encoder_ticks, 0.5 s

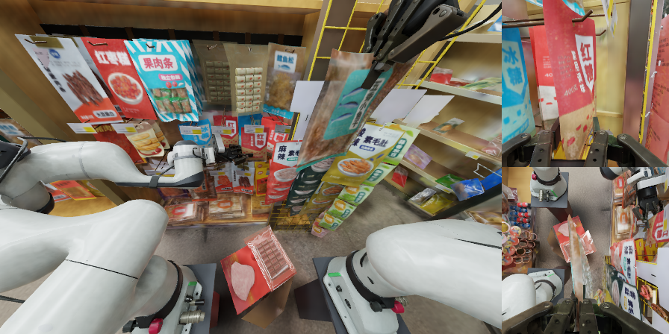R joints 4 -45 9 -110 17 67 -76, 214 -152 1162, -1 17 -99, 100 4 0, 4. L joints -103 -80 99 -146 -46 170 139, 495 35 779, 26 -96 -10, -97 -26 -1, 41. Camera -61 72 1217, 72 -6 -70, -5 -100 3
2090,1530,2147,792,2238,2811,1187,4,881,1141,3171,388,1524,3984,3635,41

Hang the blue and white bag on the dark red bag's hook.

2090,1530,2147,792,2238,2811,1187,0,1052,1148,3170,287,1529,3977,3651,43
